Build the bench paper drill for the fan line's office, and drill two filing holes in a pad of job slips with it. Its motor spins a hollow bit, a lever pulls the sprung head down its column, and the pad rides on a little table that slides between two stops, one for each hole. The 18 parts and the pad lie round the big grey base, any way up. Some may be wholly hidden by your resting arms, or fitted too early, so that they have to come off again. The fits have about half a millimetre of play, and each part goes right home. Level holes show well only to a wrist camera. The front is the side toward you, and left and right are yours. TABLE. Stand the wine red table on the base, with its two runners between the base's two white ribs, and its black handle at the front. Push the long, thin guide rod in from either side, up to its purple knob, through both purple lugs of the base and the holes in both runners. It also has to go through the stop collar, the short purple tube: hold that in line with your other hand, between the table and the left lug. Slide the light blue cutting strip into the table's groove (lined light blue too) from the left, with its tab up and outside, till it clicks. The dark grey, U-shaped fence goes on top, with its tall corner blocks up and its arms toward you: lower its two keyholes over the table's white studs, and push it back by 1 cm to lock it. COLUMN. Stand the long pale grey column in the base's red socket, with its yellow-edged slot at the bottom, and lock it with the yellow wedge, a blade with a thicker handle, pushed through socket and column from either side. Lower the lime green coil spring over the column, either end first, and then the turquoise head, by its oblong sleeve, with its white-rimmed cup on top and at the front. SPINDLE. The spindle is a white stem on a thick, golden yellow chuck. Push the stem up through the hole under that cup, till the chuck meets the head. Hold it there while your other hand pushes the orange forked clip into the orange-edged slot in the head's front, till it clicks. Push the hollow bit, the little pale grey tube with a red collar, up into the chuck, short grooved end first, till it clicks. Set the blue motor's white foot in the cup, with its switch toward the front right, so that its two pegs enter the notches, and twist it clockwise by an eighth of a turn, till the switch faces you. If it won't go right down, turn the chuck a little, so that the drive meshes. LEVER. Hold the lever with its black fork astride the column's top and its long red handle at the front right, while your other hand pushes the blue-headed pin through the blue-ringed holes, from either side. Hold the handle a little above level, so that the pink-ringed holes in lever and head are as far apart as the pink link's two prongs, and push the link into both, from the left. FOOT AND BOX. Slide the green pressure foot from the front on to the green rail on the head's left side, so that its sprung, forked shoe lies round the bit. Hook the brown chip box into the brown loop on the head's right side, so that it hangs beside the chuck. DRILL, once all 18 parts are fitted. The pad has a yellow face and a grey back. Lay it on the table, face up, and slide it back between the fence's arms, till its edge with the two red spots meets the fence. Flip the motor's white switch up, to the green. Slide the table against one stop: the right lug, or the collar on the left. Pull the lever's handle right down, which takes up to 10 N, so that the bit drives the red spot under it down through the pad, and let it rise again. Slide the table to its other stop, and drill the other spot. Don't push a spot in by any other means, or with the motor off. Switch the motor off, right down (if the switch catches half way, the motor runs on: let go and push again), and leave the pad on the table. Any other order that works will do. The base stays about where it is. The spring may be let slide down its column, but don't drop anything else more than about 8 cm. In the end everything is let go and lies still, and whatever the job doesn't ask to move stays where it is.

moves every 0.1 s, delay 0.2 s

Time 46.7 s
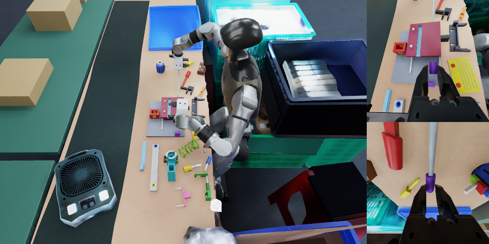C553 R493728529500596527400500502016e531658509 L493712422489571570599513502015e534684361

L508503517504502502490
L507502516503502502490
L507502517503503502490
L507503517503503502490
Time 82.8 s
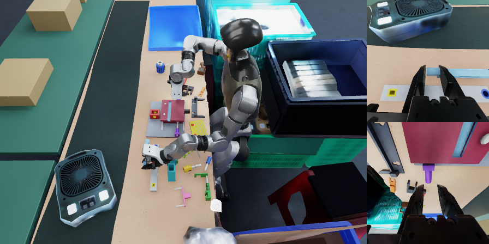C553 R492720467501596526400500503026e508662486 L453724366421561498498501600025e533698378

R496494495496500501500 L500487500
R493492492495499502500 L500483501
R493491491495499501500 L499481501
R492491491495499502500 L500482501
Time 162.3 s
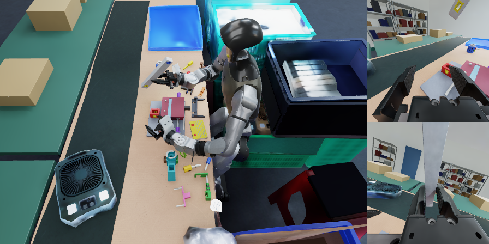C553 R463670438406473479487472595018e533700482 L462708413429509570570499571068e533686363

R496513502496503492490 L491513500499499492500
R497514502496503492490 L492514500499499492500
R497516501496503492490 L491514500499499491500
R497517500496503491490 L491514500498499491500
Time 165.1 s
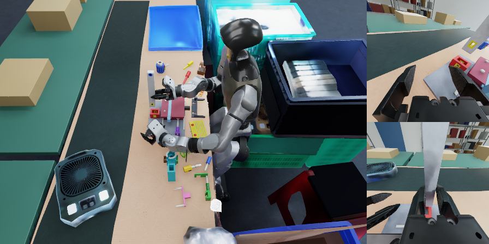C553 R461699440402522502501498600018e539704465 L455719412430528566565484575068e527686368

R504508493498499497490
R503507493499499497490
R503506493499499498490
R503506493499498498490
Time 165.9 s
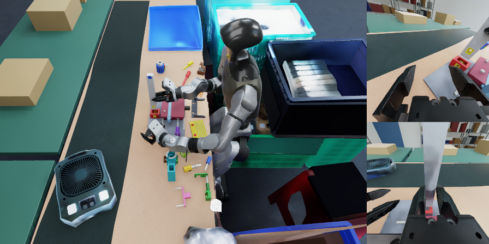C553 R461702440404527503503499600018e540705464 L455719412430528566565484575068e527686368

R502500493
R502500493
R502500493
R502500495
R501500497
hold
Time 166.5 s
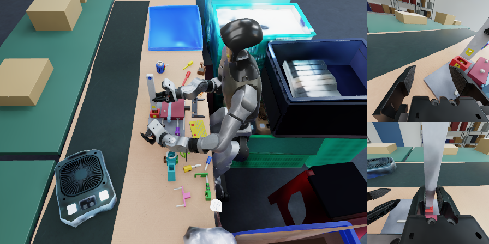C553 R462703439404527502502500600018e540705464 L455719412430528566565484575068e527686368

hold
hold
R500501499
R500501497499499500490
R499501498
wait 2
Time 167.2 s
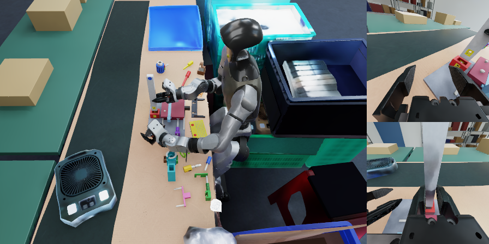C553 R462703438404527501501500600018e540705464 L455719412430528566565484575068e527686368

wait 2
R500501500
hold
R500504500
R500508501
R500509501
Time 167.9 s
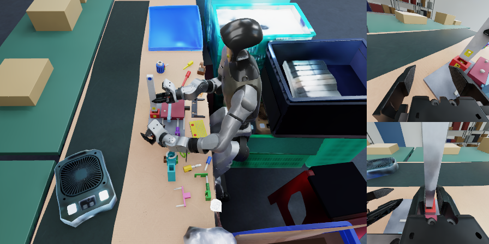C553 R462703438404527500501501600018e540705464 L455719412430528566565484575068e527686368

R500508501
R500505501
R500505501
R500508502
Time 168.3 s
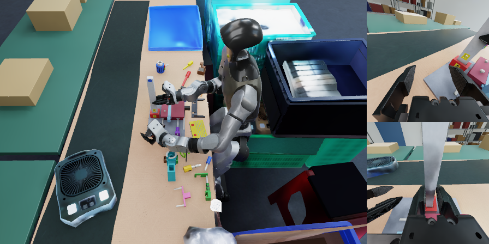C553 R462706438404527500500503600018e541705464 L455719412430528566565484575068e527686368

R501509502
R501509502
R501509502503500498490
R501509502503500497490
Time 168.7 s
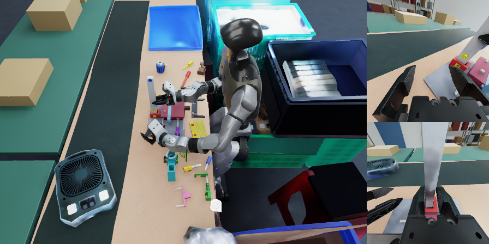C553 R461706438403525500501504600018e541705465 L455719412430528566565484575068e527686368

R502509502503500497490
R502509502503500497490
R502508501503500497490
R502508502503500497490
R501508502502500497490
R501507501502500498490
R502507501502500498490
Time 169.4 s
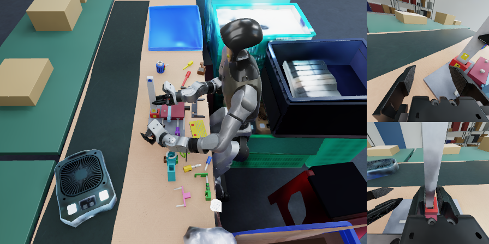C553 R461706437403525500501503600018e541705465 L455719412430528566565484575068e527686368

R502507501502500498490
R501507502502500497490
R501507502502500497490
R501507501502500497490
R502507501
R502507501
R502507500
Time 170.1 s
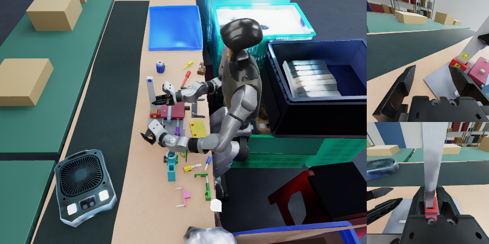C553 R461706437403525500501503600018e541705465 L455719412430528566565484575068e527686368

R502507501
R502502501
R502497501
R502492501
R501488501
R500489500
R499489499497501502490
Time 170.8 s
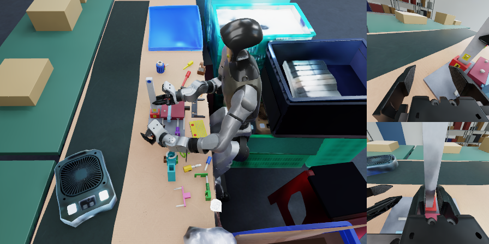C553 R462706438404529500500498600018e541705464 L455719412430528566565484575068e527686368

R499489499497501504490
R498489498497500504490
R498488498497500504490
R498489499497500503490
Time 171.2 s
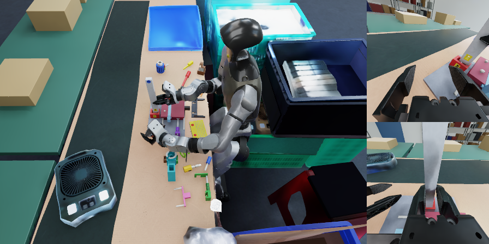C553 R462706438405530501500498600018e540705464 L455719412430528566565484575068e527686368

R499491499498500503490
R499494499
R499496499
R500498500
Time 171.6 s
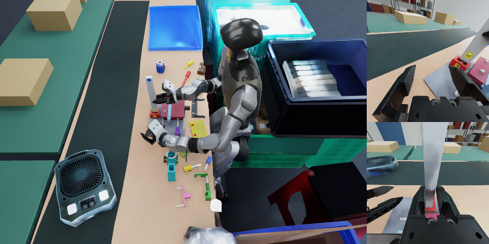C553 R462703438404528500500500600018e540705464 L455719412430528566565484575068e527686368

hold
hold
hold
hold
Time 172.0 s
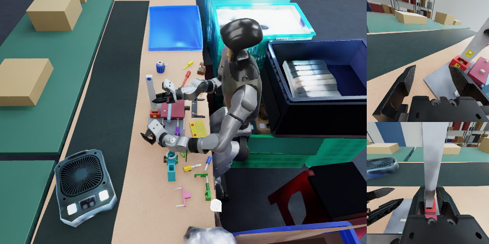C553 R462703438404527500500500600018e540705464 L455719412430528566565484575068e527686368

R500501501500501501490
R500501502500501502490
hold
hold
hold
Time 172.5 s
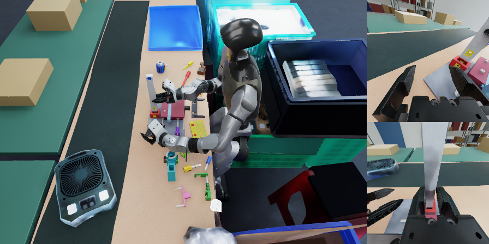C553 R462703438403526501501502600018e540705464 L455719412430528566565484575068e527686368

hold
R500501501
R500502500
R500505500
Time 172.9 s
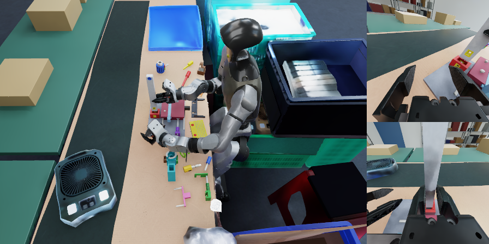C553 R462703438403526501502501600018e541705464 L455719412430528566565484575068e527686368

R500507500
R500507500
R500506499
R500505499
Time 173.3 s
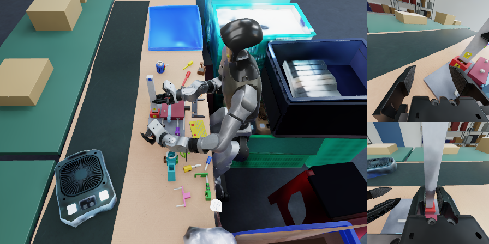C553 R462705439403526502502501600018e541705465 L455719412430528566565484575068e527686368

R500505499
R499506500
R500506501
R500504501
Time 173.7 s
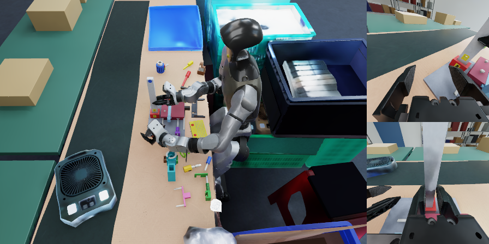C553 R462707438403526501502501600018e542705465 L455719412430528566565484575068e527686368

hold
hold
hold
hold
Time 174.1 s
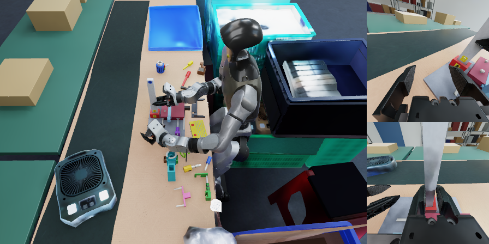C553 R462708438403526501501501600018e542705465 L455719412430528566565484575068e527686368

R500506500
R500511500
R500512500
R500508500
R500506500
R500506500
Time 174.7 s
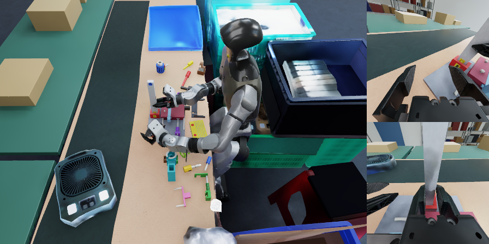C553 R462711438403526501501501600018e543705465 L455719412430528566565484575068e527686368

R500507500
R500508500
R499507500
R500507500
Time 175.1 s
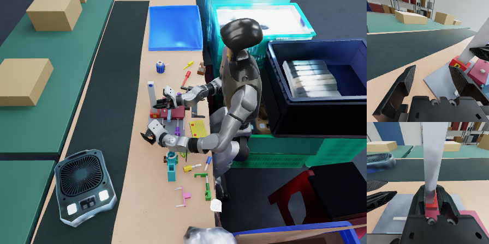C553 R462713438403525501502501600018e543705465 L455719412430528566565484575068e527686368

R500504501
R500502500
hold
R500502500
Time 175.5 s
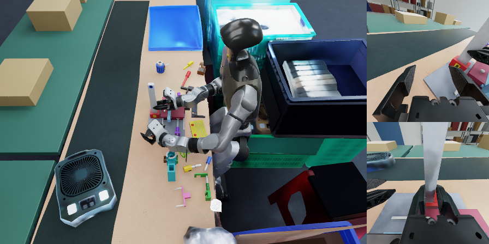C553 R462715438403525502502501600018e544706465 L455719412430528566565484575068e527686368

hold
R500502500
R500502500
R500502499
R500502499
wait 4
R500502499500500499514
R500502499500500499511
R507499500500500499509
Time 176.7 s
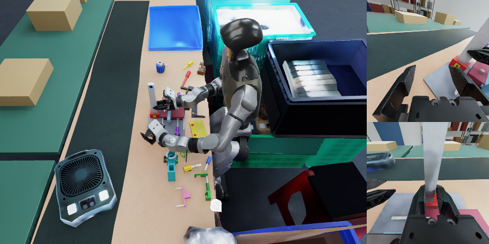C553 R462715438403525501502501600020e544706466 L455719412430528566565484575068e527686368

R512494499
R514492499
R509493499
R508494501
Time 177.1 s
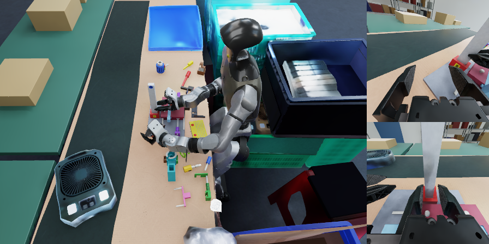C553 R465715438404527501501501600028e546706466 L455719412430528566565484575068e527686368

R507495501
R508495501
R507495500
R507495501
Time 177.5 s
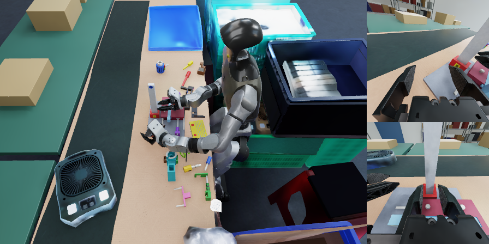C553 R467714438404527501501501600028e548706466 L455719412430528566565484575068e527686368

R507495501
R506495501
R504496501
R502497501
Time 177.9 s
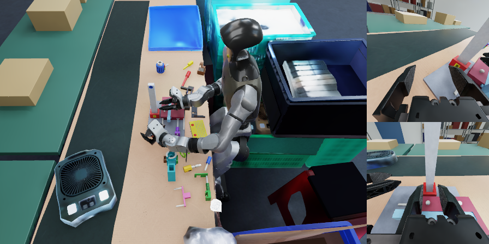C553 R470714438404527501501501600028e550706467 L455719412430528566565484575068e527686368

R501498501
R501498501
R501498501
R500498501
hold
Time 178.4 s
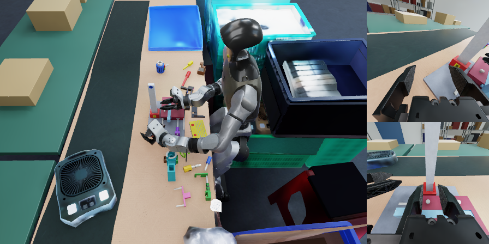C553 R470713438404526501501501600028e550706467 L455719412430528566565484575068e527686368

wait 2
R509499512500499497500
R518499524501498494500
R520498523500497493500
R517498524499496492500
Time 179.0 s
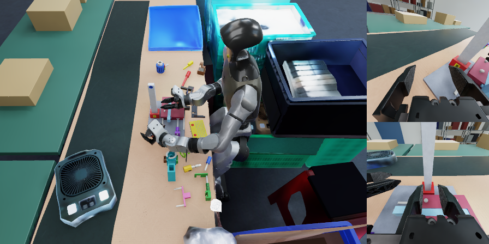C553 R473713442404529502501498600028e553706470 L455719412430528566565484575068e527686368

R517499529500496491500
R518500533500496491500
R518501534500496490500
R517501535500496490500
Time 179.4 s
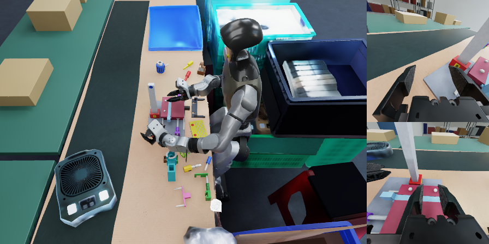C553 R480713452407538498497497600028e559705478 L455719412430528566565484575068e527686368

R515501534500496491500
R515501535500497491500
R516501537500497490500
R514501532500497491500
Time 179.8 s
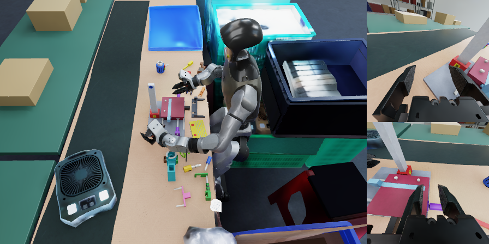C553 R485713465412548495493497600028e564701485 L455719412430528566565484575068e527686368

R514501534500497491500
R514502536501497491500
R514502538501498490500e512473528
R514502540500498490505e512470527
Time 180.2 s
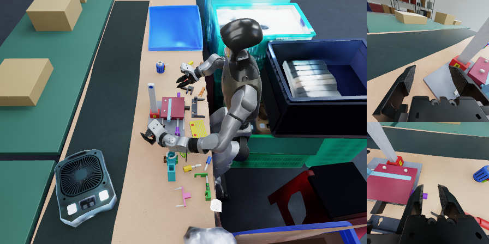C553 R491714476418557492487496599028e568695493 L455719412430528566565484575068e527686368

R514501540499498490505
R512500541500499492500
R512500543501499492500
R511499545501499492500
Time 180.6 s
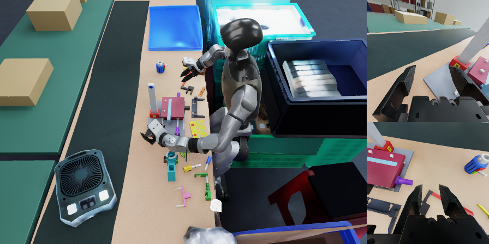C553 R497715489427567489482497598032e572685501 L455719412430528566565484575068e527686368

R511499548503500492500
R510498548503500492500
R511498548503500492500
R511498548503500492500
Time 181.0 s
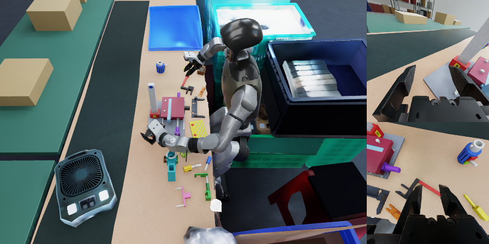C553 R502717501436576486477499597032e573677506 L455719412430528566565484575068e527686368

R511498549503500492500
R511498550503499492500
R510498546503500493500
R510499546503500493500
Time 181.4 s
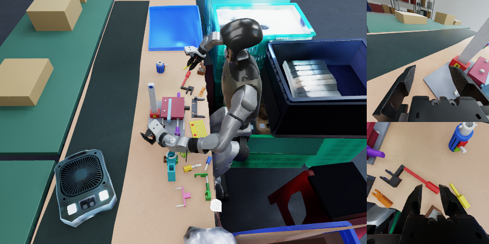C553 R506718515446583485473500596032e572669509 L455719412430528566565484575068e527686368

R511500544503499493500
R509499538503500494500
R508499533503501495500
R506499529503501496500
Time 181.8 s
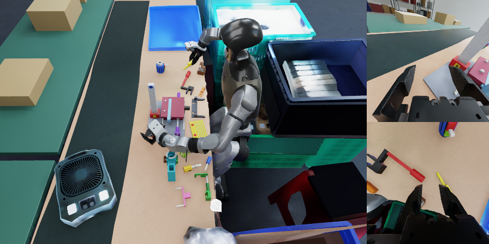C553 R510720527455588486470500595032e567666511 L455719412430528566565484575068e527686368

R505499528503501497500
R505498524502501497500
R504498521502501498500
R503498519502502498500
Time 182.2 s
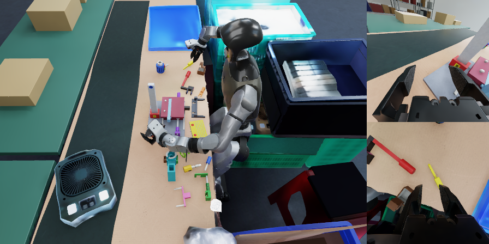C553 R512722534461591486467501595032e563665512 L455719412430528566565484575068e527686368

R502497517502502499500
R502496516502502499500
R501496515
R500496514502502500500
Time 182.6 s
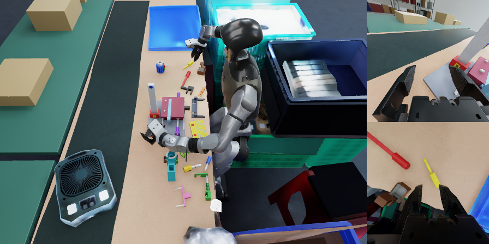C553 R513723537463592485466502594032e560666513 L455719412430528566565484575068e527686368

R501496514503502499500
R501495513502502499500
R500494511
R500493510502502501500
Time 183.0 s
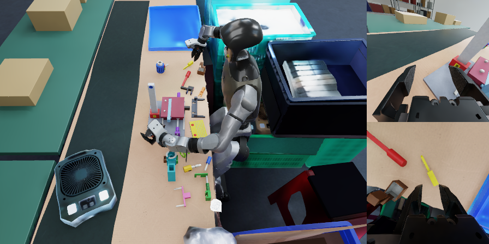C553 R514724539465593486466502594032e558667513 L455719412430528566565484575068e527686368

R500492508502502501500
R499492508502502502500
R498491508502503502500
R497493506501502502500
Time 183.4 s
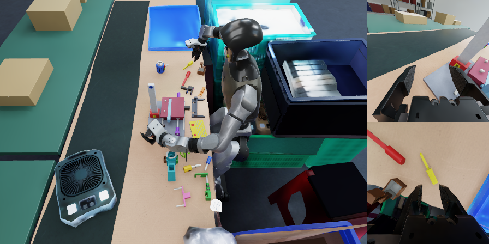C553 R514724540466593486465501594032e558667513 L455719412430528566565484575068e527686368

R499496504
R499498502
hold
hold
